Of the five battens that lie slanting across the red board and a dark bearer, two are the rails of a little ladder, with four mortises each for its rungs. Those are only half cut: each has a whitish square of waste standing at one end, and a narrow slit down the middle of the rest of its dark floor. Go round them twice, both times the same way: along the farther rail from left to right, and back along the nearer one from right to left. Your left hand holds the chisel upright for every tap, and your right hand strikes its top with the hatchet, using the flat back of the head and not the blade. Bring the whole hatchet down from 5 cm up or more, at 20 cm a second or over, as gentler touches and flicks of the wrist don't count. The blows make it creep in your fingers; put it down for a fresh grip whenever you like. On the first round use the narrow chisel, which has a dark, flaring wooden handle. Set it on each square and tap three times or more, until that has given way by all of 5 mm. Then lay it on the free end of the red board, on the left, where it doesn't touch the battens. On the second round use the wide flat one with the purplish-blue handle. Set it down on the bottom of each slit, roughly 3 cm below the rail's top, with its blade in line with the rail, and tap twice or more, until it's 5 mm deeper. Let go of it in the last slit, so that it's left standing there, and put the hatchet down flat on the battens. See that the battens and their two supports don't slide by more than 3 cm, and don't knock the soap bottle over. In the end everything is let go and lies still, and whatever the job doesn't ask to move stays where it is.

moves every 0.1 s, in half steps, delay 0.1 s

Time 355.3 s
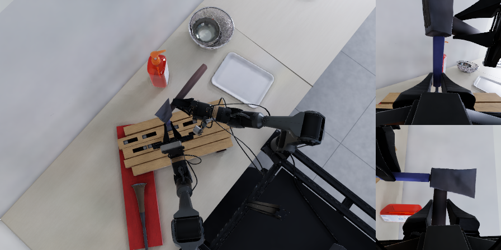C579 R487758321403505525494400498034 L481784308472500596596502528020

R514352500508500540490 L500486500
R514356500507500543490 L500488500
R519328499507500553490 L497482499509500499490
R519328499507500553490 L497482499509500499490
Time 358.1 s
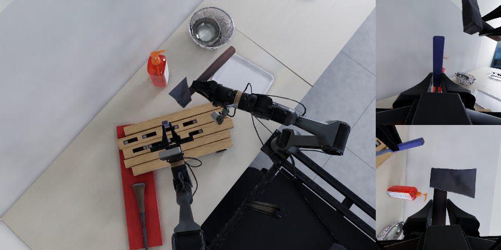C579 R506732329410522537478403505034 L481766303472487595596497528020

R543494507497506485490 L503486501
R545498503496506483490 L509488503
R544500502495506482490 L514488507
R538518496491504479490 L536492517503500501490
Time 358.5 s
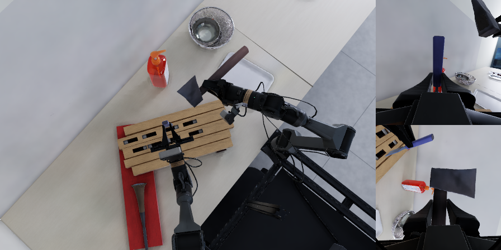C579 R516733329415536539466407511034 L481766303472486595596498528020

R533534495489502476490 L553492525502498499490
R524544496489502476490 L568496529498498497490
R514546496492500477490 L568504529495500496490
R503534498494500484490 L553512525493500497490
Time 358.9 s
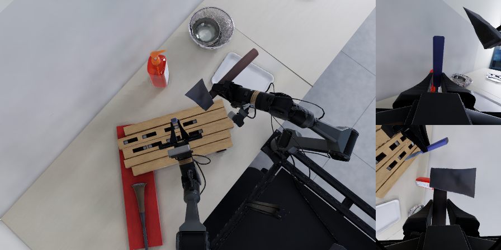C579 R525739327423552538452415519034 L490763306472485595596496528020

R493518500498498494490 L543522524491500497490
R487506502 L536526522491500497490
R483502504502498503490 L535528520492500498490
R483500504 L526524517493500500490
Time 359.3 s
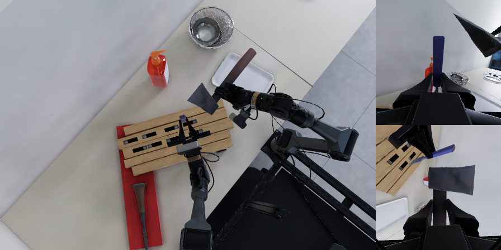C579 R527742326427558536446419522033 L497764308471488595596495528020

R482502505 L517526515493502500490
R482500505 L512524514493502500490
R482500505 L510526515493502500490
R480500506 L510528515493502500490
